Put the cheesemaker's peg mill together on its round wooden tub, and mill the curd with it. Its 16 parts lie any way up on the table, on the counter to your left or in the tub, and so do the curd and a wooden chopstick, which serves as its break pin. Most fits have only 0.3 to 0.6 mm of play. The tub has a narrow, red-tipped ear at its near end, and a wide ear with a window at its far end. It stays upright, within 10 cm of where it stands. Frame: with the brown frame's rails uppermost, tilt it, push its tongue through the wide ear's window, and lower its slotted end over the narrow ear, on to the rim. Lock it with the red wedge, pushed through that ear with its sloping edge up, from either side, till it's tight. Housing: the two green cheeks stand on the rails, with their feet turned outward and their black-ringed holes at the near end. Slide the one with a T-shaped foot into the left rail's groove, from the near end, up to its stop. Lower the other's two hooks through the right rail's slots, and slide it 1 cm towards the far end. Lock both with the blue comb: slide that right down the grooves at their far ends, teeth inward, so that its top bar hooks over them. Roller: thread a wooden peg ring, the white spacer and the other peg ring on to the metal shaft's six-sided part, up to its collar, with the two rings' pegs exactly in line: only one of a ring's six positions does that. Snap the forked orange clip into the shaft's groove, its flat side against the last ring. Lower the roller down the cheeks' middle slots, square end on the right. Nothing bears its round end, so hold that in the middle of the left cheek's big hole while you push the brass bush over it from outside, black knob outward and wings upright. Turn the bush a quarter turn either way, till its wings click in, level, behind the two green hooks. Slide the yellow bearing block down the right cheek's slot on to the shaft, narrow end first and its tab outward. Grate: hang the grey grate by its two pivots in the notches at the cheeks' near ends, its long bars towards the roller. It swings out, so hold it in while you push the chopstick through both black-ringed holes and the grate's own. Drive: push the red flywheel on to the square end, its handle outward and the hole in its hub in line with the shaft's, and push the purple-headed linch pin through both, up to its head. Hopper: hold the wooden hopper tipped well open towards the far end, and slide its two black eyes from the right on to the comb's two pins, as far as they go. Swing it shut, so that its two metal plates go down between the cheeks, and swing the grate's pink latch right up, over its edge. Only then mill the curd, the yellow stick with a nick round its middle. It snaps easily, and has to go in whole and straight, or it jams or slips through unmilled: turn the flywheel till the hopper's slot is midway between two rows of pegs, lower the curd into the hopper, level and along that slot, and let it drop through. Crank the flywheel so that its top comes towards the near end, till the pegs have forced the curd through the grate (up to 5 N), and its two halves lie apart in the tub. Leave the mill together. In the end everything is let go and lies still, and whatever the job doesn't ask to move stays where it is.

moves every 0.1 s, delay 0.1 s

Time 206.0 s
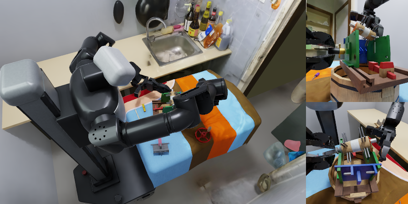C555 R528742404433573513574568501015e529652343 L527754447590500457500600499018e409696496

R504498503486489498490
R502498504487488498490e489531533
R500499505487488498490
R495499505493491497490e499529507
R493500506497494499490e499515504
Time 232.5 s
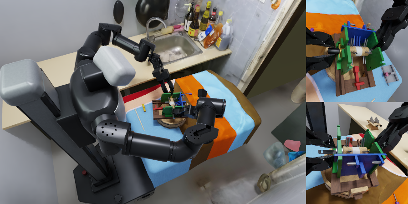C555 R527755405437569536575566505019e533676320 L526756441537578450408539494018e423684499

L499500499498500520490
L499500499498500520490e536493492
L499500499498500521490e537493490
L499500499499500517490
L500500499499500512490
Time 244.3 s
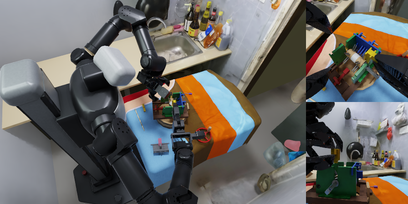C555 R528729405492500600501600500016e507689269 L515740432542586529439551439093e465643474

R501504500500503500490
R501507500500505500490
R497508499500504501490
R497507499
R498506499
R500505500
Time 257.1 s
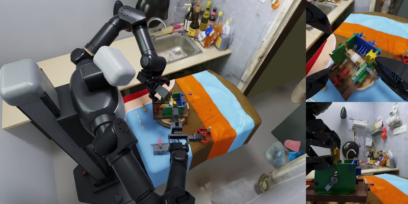C555 R529731405500500600501600500016e506690268 L515740432542586529439551439093e465643474

R499497503
R500497502
R501497500
R501498499
R500497499
R499498500
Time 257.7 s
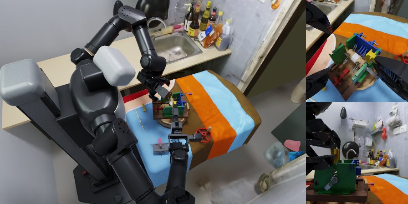C555 R529732405500500600501600500016e506690268 L515740432542586529439551439093e465643474

R498498500
R499497501
R499497502
R500497502
R501497502
R501500501
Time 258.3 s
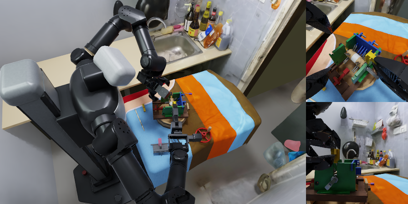C555 R529732405500500600501600500016e506690268 L515740432542586529439551439093e465643474

R500502501
R500503501
R500504500
R500504500
R501504500
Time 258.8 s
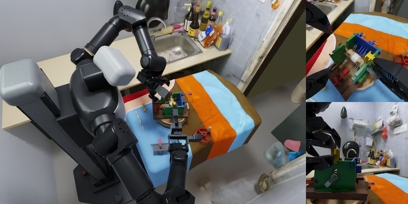C555 R528734405499499600501600501016e506691269 L515740432542586529439551439093e465643474

R501502500
R501502500
R501503500
R501502500
hold
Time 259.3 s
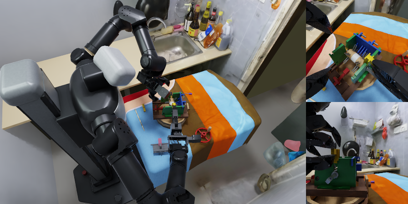C555 R528736405499499600501600501016e506692270 L515740432542586529439551439093e465643474

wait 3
R501497500
R501495500
R501492500
R501490501
R501488501
R501486502
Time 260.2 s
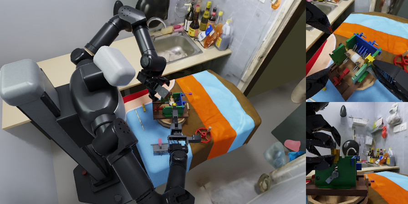C555 R528736405500501600500600499016e506691269 L515740432542586529439551439093e465643474

R501483502
R501481503503500499490
R501483503
R499489501
R499491501
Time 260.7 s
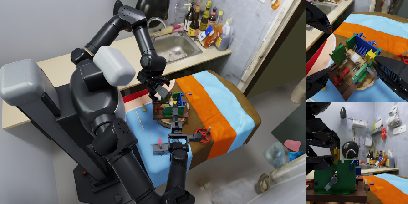C555 R529731405500500600501600500016e506690268 L515740432542586529439551439093e465643474

R499494501
R499495501
R500495501
R500495501
R499496501
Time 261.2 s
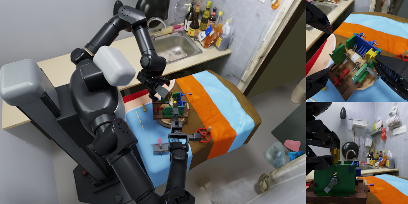C555 R529730405500499600501600501016e506690268 L515740432542586529439551439093e465643474

R499497501
R499497501
R500497500
R500497500
R500497501
R500497501
R500497501
R499497501
R499497501
R499498500
R500498500
R500498501
R500500499
R501503498
R499503498
R497502499
R496501500
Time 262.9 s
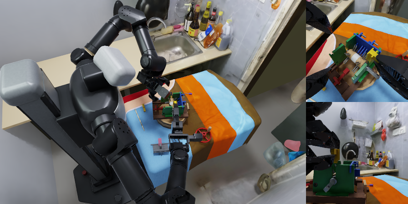C555 R529730405500499600501600501016e506690268 L515740432542586529439551439093e465643474

R497501501
R498501502
R499501502
hold
R501501499
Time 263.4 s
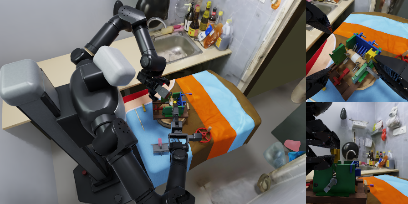C555 R529731405500499600501600501016e506690268 L515740432542586529439551439093e465643474

R499501498
R499500498
R497500499
R496500500
R497501501
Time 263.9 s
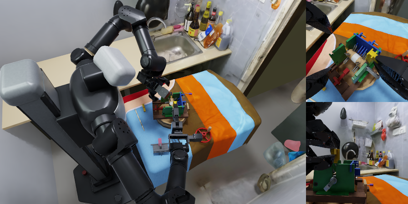C555 R529731405500499600501600501016e506690268 L515740432542586529439551439093e465643474

R498501502
R499501502
R500501501
R500504500
R499505499
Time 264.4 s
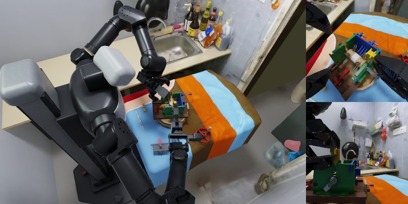C555 R529731406500499600501600501016e506690269 L515740432542586529439551439093e465643474

R498506499
R498508499
R498510499
R498512499
R498512498
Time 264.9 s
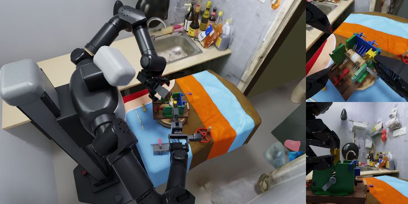C555 R529732406500497600502600503016e506691269 L515740432542586529439551439093e465643474

R498514497
R498516497497500501490
R498516497497501501490
R498516496497501501490
R498515496496500502490
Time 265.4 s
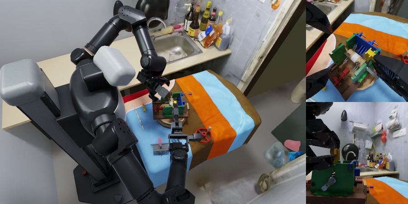C555 R529732406500495600502600505016e507692270 L515740432542586529439551439093e465643474

R498515496496500502490
R498515496496500501490
R498515496496500501490
R498515496496500501490
R498516496496500501490
R498516496496500501490
R498515496496500501490
R498515496496500501490
R498515496496500501490
R498515496496500501490
R498515496496500501490
R498512497497500501490
R498509498
R499507498
R499504498498500500490
R499501499
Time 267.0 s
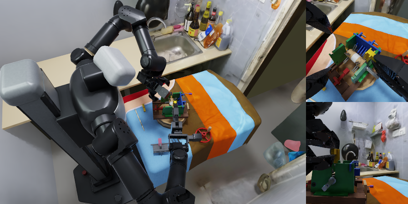C555 R529732406500496600501600504016e506692270 L515740432542586529439551439093e465643474

R500498500500500500490
R500496500
R500493501502500500490
R500494501
R500496501
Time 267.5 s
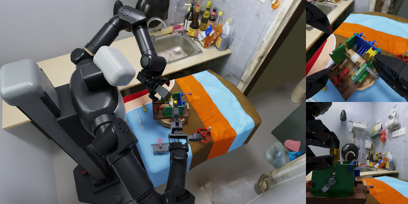C555 R530731406501496600501600504016e506691269 L515740432542586529439551439093e465643474

R500498501
R500498501
R500498501
R500498500
R500498500
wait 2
R498499499498500500490
R497500497495500500490
R496499497496500501490
R498498498
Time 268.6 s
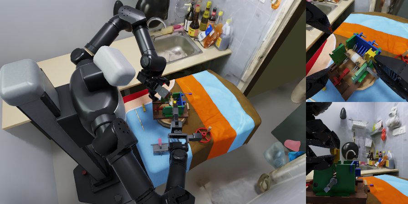C555 R529731406501499600501600501016e506690268 L515740432542586529439551439093e465643474

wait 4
R499501500
R499502500
R499504500
R499505500
R499506500
